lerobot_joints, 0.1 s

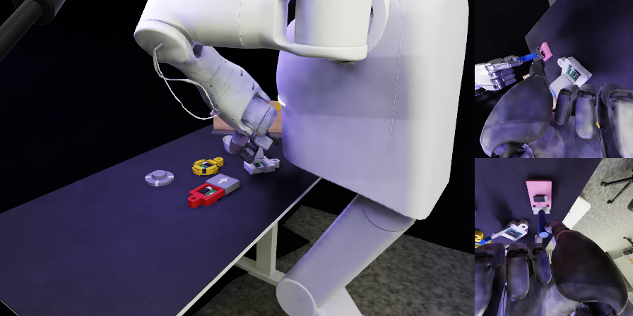R joints 140 -45 -93 112 -120 -39 22, 284 -245 126, -3 4 -100, -29 -96 -3, 17, tips -43 -85 195, -39 -108 194, -21 -78 100, -1 -80 94, 19 -82 88. L joints 97 -21 -46 111 -20 -41 -20, 310 -66 81, -24 -71 -66, 84 18 -50, 83, tips -44 57 202, -44 155 201, -12 79 104, 7 80 96, 27 83 87. Camera -261 777 498, 57 -72 -40, -78 -62 0
{"right_j1.pos": 139.8, "right_j2.pos": -45.3, "right_j3.pos": -92.8, "right_j4.pos": 111.6, "right_j5.pos": -120.0, "right_j6.pos": -39.0, "right_j7.pos": 22.4, "right_grip.pos": 18, "right_thumb_x.pos": -42.5, "right_thumb_y.pos": -85.1, "right_thumb_z.pos": 194.9, "right_index_x.pos": -39.4, "right_index_y.pos": -107.6, "right_index_z.pos": 194.4, "right_middle_x.pos": -21.1, "right_middle_y.pos": -77.6, "right_middle_z.pos": 99.6, "right_ring_x.pos": -0.9, "right_ring_y.pos": -80.1, "right_ring_z.pos": 93.9, "right_little_x.pos": 19.0, "right_little_y.pos": -82.5, "right_little_z.pos": 87.8, "left_j1.pos": 96.8, "left_j2.pos": -20.6, "left_j3.pos": -45.5, "left_j4.pos": 111.2, "left_j5.pos": -20.4, "left_j6.pos": -40.7, "left_j7.pos": -19.8, "left_grip.pos": 87, "left_thumb_x.pos": -43.9, "left_thumb_y.pos": 57.2, "left_thumb_z.pos": 202.1, "left_index_x.pos": -43.6, "left_index_y.pos": 155.0, "left_index_z.pos": 200.9, "left_middle_x.pos": -12.2, "left_middle_y.pos": 78.6, "left_middle_z.pos": 103.9, "left_ring_x.pos": 7.2, "left_ring_y.pos": 80.4, "left_ring_z.pos": 95.7, "left_little_x.pos": 27.0, "left_little_y.pos": 82.5, "left_little_z.pos": 87.3}

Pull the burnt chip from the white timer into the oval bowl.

{"right_j1.pos": 136.5, "right_j2.pos": -45.5, "right_j3.pos": -91.4, "right_j4.pos": 110.3, "right_j5.pos": -121.5, "right_j6.pos": -39.3, "right_j7.pos": 20.8, "right_grip.pos": 0, "right_thumb_x.pos": -42.7, "right_thumb_y.pos": -84.6, "right_thumb_z.pos": 195.2, "right_index_x.pos": -39.4, "right_index_y.pos": -107.5, "right_index_z.pos": 194.4, "right_middle_x.pos": -21.2, "right_middle_y.pos": -77.7, "right_middle_z.pos": 99.4, "right_ring_x.pos": -0.9, "right_ring_y.pos": -80.1, "right_ring_z.pos": 93.9, "right_little_x.pos": 18.9, "right_little_y.pos": -82.6, "right_little_z.pos": 87.7, "left_j1.pos": 96.8, "left_j2.pos": -20.6, "left_j3.pos": -45.5, "left_j4.pos": 111.2, "left_j5.pos": -20.4, "left_j6.pos": -40.7, "left_j7.pos": -19.8, "left_grip.pos": 90, "left_thumb_x.pos": -43.8, "left_thumb_y.pos": 57.5, "left_thumb_z.pos": 202.2, "left_index_x.pos": -43.4, "left_index_y.pos": 154.4, "left_index_z.pos": 201.0, "left_middle_x.pos": -12.2, "left_middle_y.pos": 78.6, "left_middle_z.pos": 103.9, "left_ring_x.pos": 7.2, "left_ring_y.pos": 80.4, "left_ring_z.pos": 95.7, "left_little_x.pos": 27.1, "left_little_y.pos": 82.5, "left_little_z.pos": 87.4}
